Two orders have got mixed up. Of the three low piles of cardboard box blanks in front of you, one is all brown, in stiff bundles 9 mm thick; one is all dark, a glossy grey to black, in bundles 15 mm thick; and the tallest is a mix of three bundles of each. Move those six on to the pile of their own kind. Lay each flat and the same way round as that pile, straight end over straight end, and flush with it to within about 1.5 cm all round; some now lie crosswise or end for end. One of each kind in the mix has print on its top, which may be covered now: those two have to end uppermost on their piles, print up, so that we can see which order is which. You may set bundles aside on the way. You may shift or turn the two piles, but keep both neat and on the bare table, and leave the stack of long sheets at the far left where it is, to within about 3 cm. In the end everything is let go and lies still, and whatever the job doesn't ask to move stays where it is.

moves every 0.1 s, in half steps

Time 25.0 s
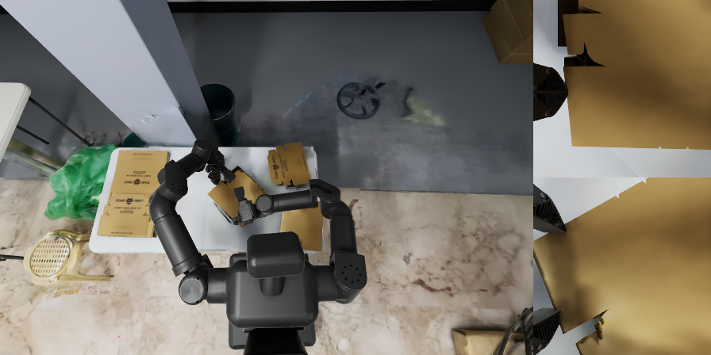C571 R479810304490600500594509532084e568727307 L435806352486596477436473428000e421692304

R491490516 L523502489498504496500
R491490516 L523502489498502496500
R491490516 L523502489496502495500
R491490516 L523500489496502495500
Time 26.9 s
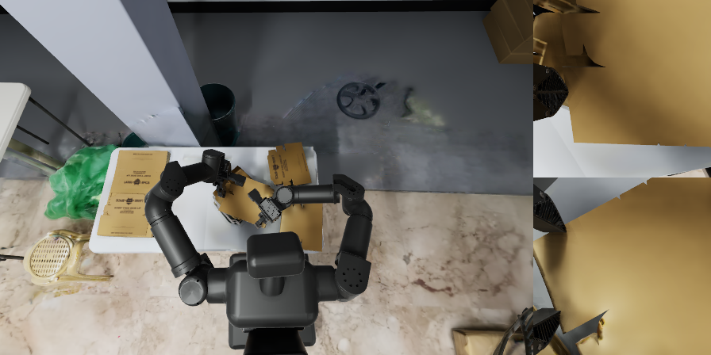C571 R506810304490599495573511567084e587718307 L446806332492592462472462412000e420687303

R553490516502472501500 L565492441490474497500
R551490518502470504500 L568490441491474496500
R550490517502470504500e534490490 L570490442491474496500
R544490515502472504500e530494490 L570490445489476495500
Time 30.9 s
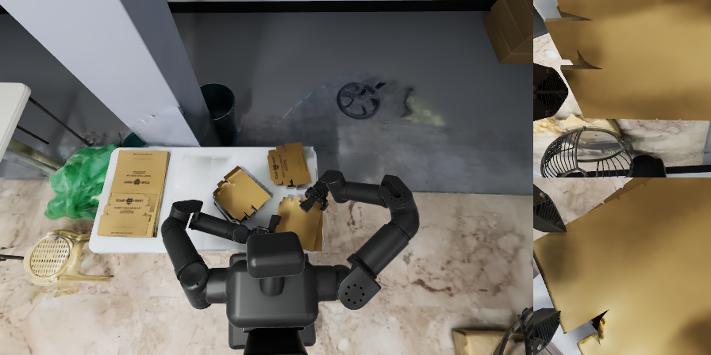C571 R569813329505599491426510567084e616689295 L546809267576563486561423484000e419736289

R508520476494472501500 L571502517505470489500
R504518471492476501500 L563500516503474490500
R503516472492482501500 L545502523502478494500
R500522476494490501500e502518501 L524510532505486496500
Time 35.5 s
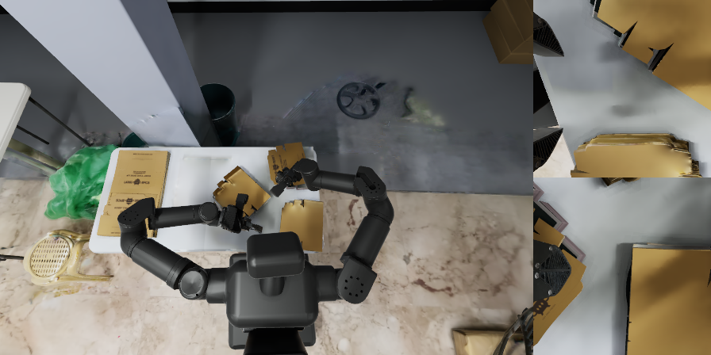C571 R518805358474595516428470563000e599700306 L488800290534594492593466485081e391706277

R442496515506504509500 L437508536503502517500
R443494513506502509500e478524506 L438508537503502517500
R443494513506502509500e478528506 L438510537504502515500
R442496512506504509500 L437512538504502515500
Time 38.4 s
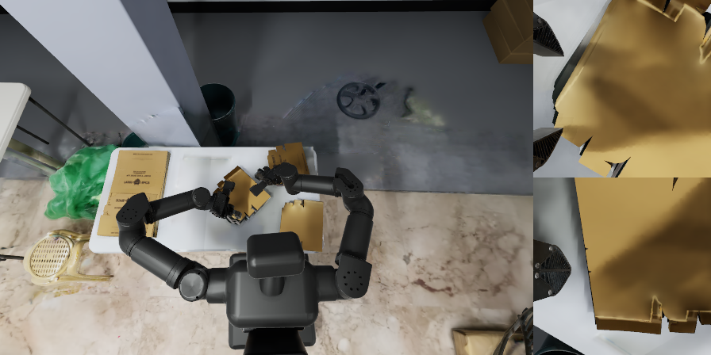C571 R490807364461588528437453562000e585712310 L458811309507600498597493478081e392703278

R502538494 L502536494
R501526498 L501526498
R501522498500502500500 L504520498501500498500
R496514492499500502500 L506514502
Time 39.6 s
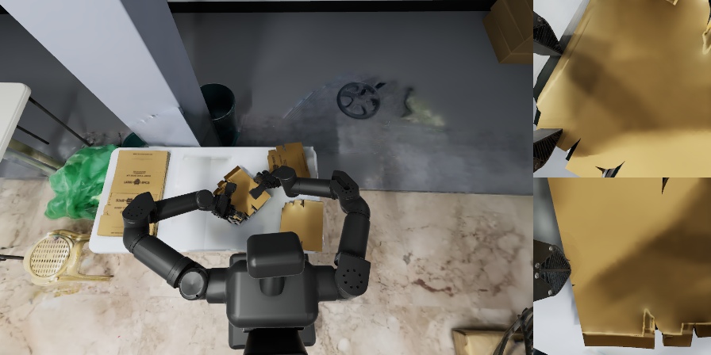C571 R488813361459587526439453564000e583716309 L460817311510600501597491478083e394706280

R474500468495492504500e498514496 L515490521505498496500
R474494468495492504500e501512496 L515484521505498496500
R474486468495494504500 L513478522505500496500
R476480472498494503500 L513472519505500496500
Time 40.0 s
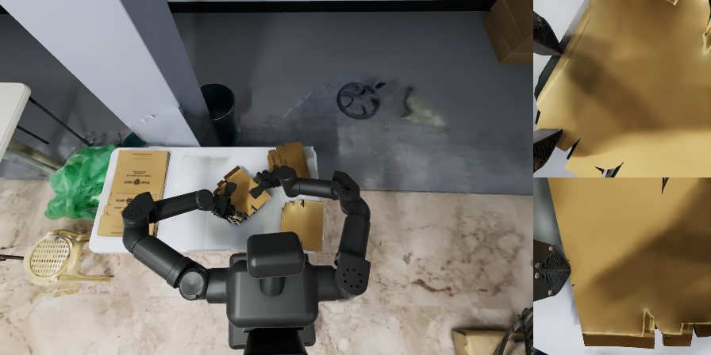C571 R488812361459588526439453564000e584717308 L460816311510600500597491478083e394705280

R478476476498494503500 L513468519505500496500
R481474479498494503500 L513466517
R484472481498494503500 L511466515
R484482478496494502500 L511476515
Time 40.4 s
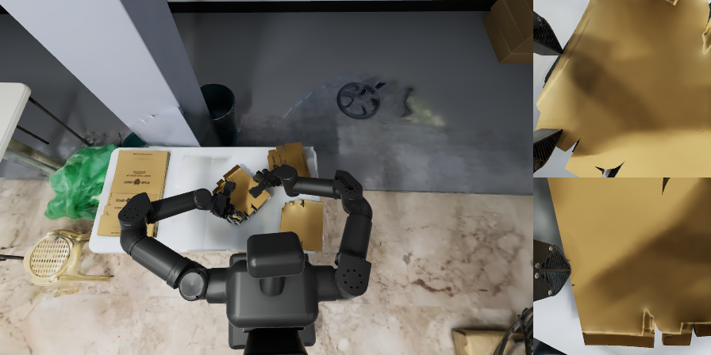C571 R488808361459587526439453564000e585715309 L460812311510599501597490478083e393704279

R483492480496496502500 L511486515
R481496479498496503500 L509490514
R481496479498494503500 L509490514
R481498479498494503500 L509490514
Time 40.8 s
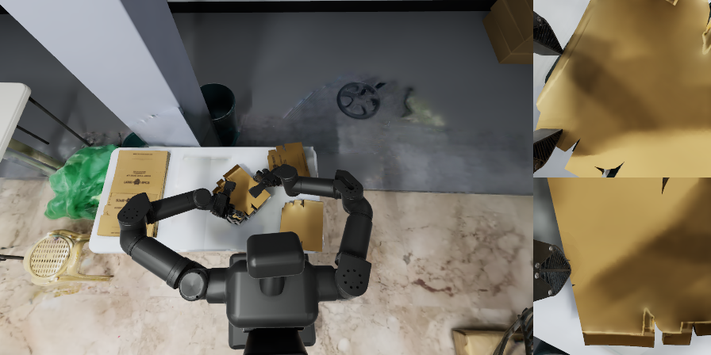C571 R488808361459587526439453564000e585715309 L460812311510599501597490478083e392704279

R483498480497494500500 L511490515
R483498480497494500500 L511490515
R483498480498494503500 L511490515
R483498480498494503500 L511490515
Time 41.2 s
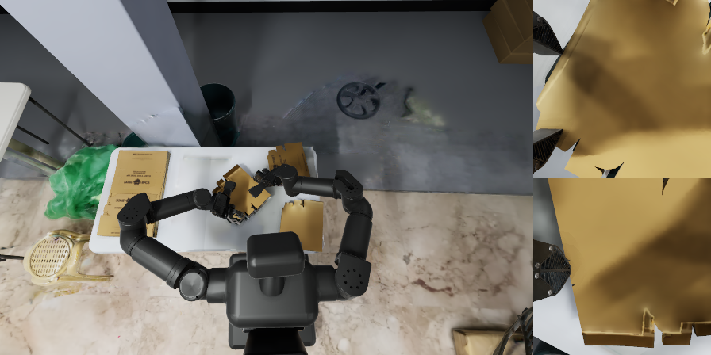C571 R488808361459588525439453564000e585715309 L460812311510599501597490478083e392704279

R484498478 L512490514
R484498478 L512490514
R484498478 L511490515
R483498480 L511490515
R489498467496496502500 L519488514
R496498458496498502500 L528488513505504496500
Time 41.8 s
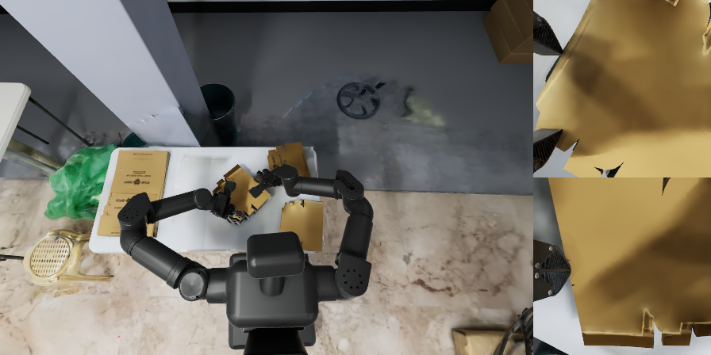C571 R489807361459588526440453564000e587715308 L461812311510599501597491477083e393704279

R519498447498504503500 L542488506508510496500
R535500439496508505500 L550490499509514494500
R524502440495504504500 L544490500506512495500
R524502440493504502500 L544490500506512495500
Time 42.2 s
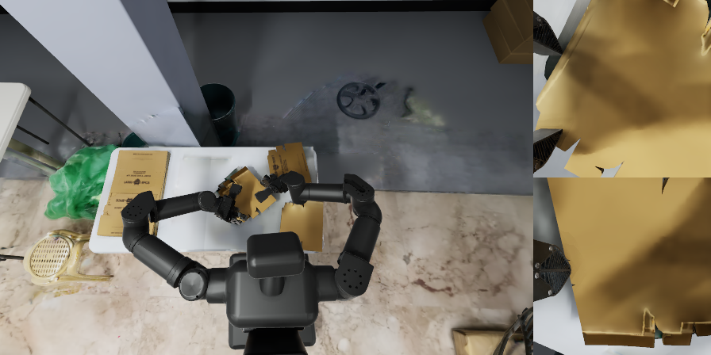C571 R499807356462587530446452569000e596715305 L466812308511599502595490469083e395704281

R533498438496506502500 L550490499508514493500
R538500434495508504500 L555488496508514493500
R537500436495508504500e551516468 L555490496506514495500
R538500434495508504500e549516464 L557490497508516493500
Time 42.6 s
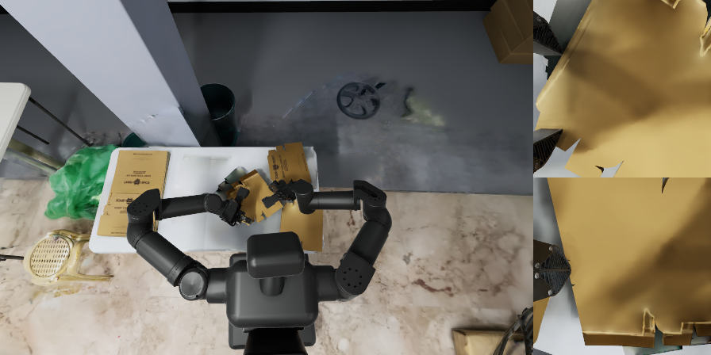C571 R511808348465588533453453575000e606715300 L474812305513599503591490459083e397706285

R534500436496508505500 L555490496508516493500
R533496438496508505500 L556490494506514492500
R537496436496508505500 L559490494506516492500
R535498439496508505500 L558490495506514492500
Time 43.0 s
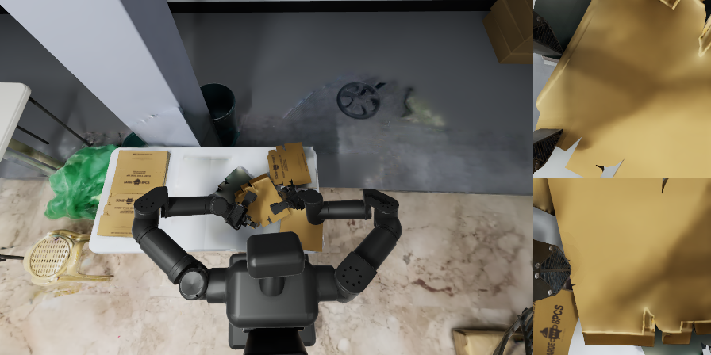C571 R523807341468587538462452579000e615716292 L482812302515599504585489449083e401707289

R536500437496508502500 L559488494506514492500
R536498437496510502500 L561488495506516492500
R533498438496510505500 L558490495505516494500
R532498439495508506500e539508449 L559490494506516492500
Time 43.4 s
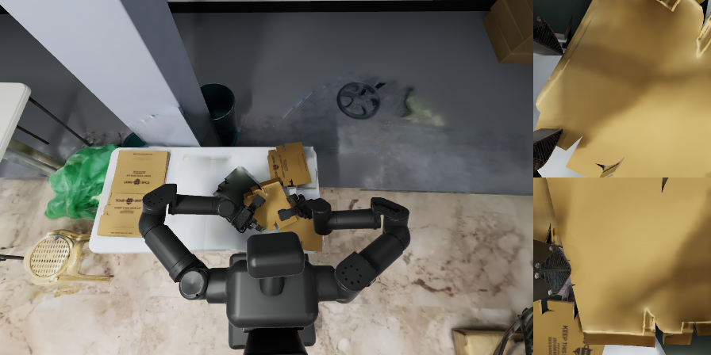C571 R535808333473587541471452583000e623716284 L490812299517598504579488440083e406708293

R533496438496510505500 L562490493506516492500
R532498439496510505500 L562488493504514491500
R531496441496510505500 L562490493504516491500
R532494442496510505500 L564490494504516491500
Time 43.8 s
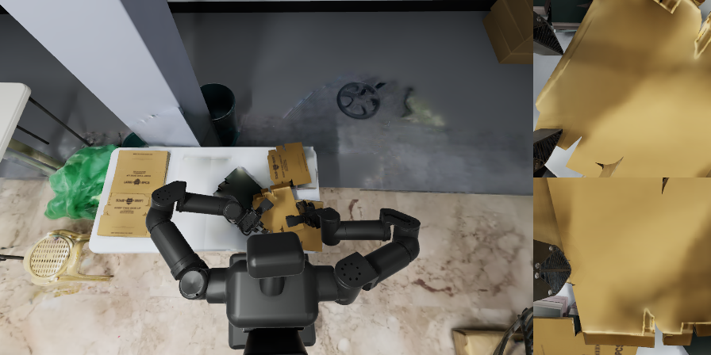C571 R548808325478587543480453586000e630716274 L499812296520598503572487432083e413710297

R528494444498510506500 L562490493503516492500
R528494444497510508500 L563488492504516491500
R530496442497510508500 L566488491504516491500
R527494446498510506500 L564490490501516491500
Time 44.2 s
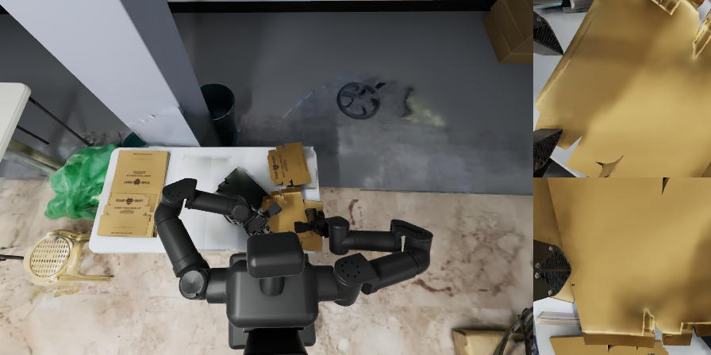C571 R559808316483587546490452587000e636713263 L507812293523597502563487424083e420711302

R527494446498512506500 L566490491501516491500
R529492447498512506500 L569490491503516490500
R525494449498512506500 L567488490503516490500
R525496449499512509500 L568492488501516491500
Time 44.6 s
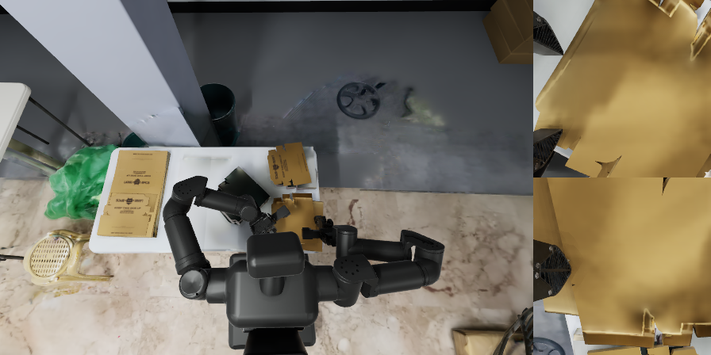C571 R570808309488587547499453588000e639708254 L516812291526597501555486418083e427712305

R527500450499512509500 L571496487501516491500
R519500454498510506500 L565496488501514491500
R508498461500508507500 L555494488500512490500
R505496466500508507500 L554492490500512490500
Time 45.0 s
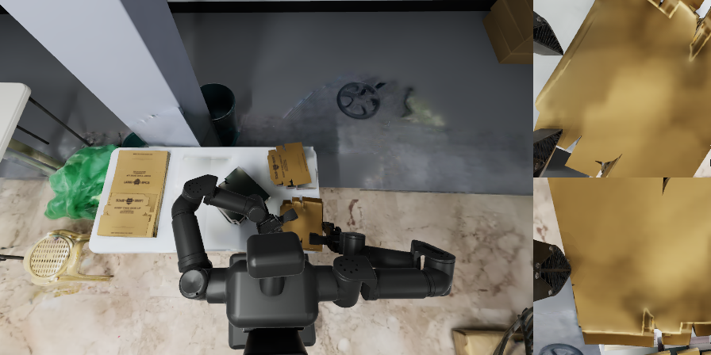C571 R581809300493587548509452587000e641702245 L525813289529596498545485412083e436713307

R492508477499504509500 L543500492500508493500
R475516490500498507500 L529510494499502494500
R470514498500496507500 L519512494e502526494
R470512498500496507500 L518510493e500526493
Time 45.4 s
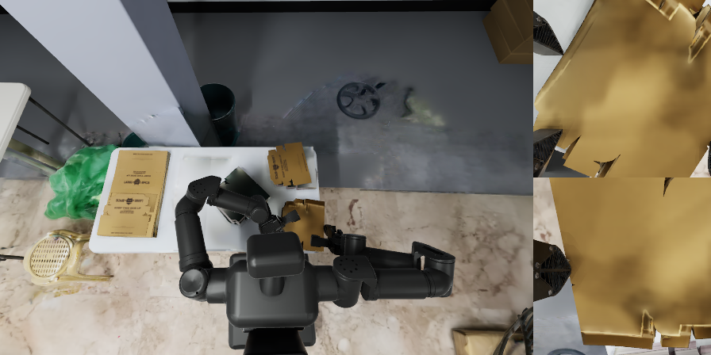C571 R583813298495588548511453588000e642702244 L527817289529596498543485411083e438716307

R481506499501498506500 L514502495500500497500
R490504497500498503500 L508498496
R497500498499500502500 L502496497498500499500
R505500496498500499500 L495498496499500502500
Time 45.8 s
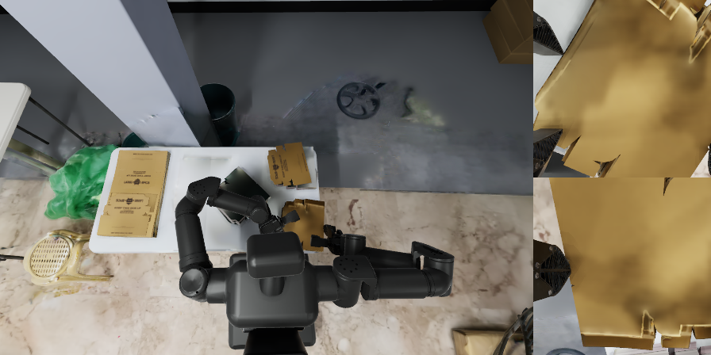C571 R583814298494588548511453588000e642702244 L527817289529596498544485411083e438717307

R512490497498500496500 L490488497
R517482497499500494500 L486480499499500504500e490498497
R514456501501500496500 L486458499501500506500e487486501
R514436501501500496500 L492436497
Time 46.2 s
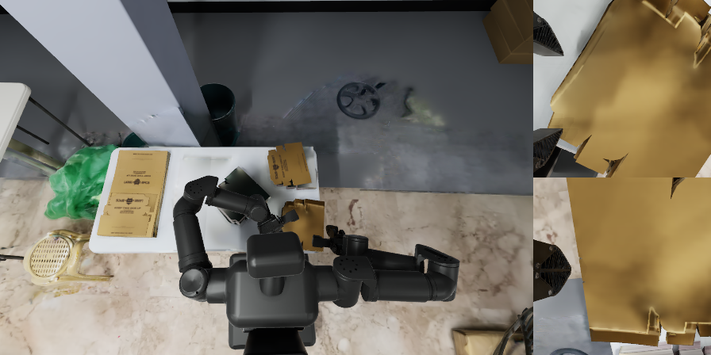C571 R586808297497588547510454588000e642699242 L523812289525597498544487411082e436716307

R509454504 L497454500
R505482504e500486503 L502482504
Re500494510
hold
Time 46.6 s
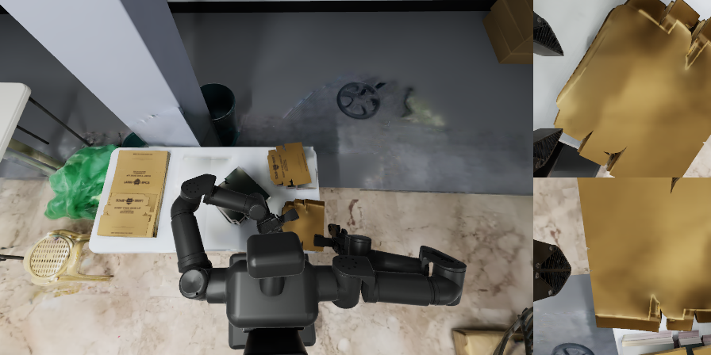C571 R586804298498588547509453588000e642695240 L523808289525597499544487411082e435713307

hold
hold
hold
hold
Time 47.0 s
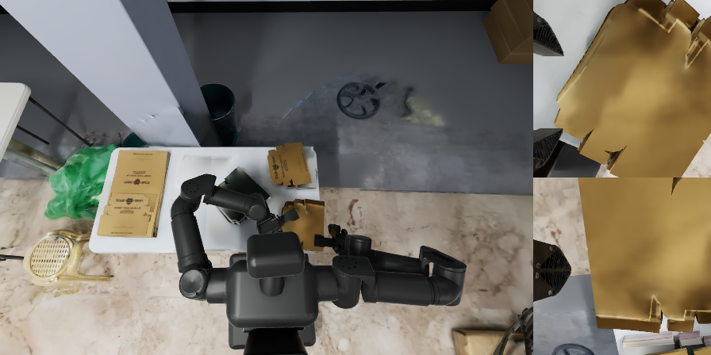C571 R587804298498588547509453588000e642695240 L523808289526597498544487411082e435713307

hold
hold
R496500529500498500500 L492500524501498498500
R494502560500496500500 L485500548501494496500
